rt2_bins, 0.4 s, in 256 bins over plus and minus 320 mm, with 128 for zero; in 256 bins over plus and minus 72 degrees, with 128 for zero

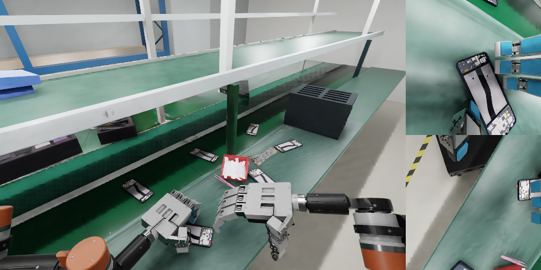R 442 -148 99, -2 -26 -97, -79 -59 18, 141, tips -101 -33 150, -162 -198 128, -135 -219 125, -105 -237 123. L 509 78 17, 11 9 -99, 99 -5 11, 47, tips -100 58 140, -113 137 143, -71 128 132, -42 139 125. Base. Camera 122 0 649, 85 2 -52, 1 -100 -2

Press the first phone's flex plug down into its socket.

0 128 128 128 128 128 128 2 128 128 128 128 128 128 128 128 128 128 128 128 128 128 128 128 128 128 130 128 127 128 128 128 128 122 138 131 123 137 132 128 128 128
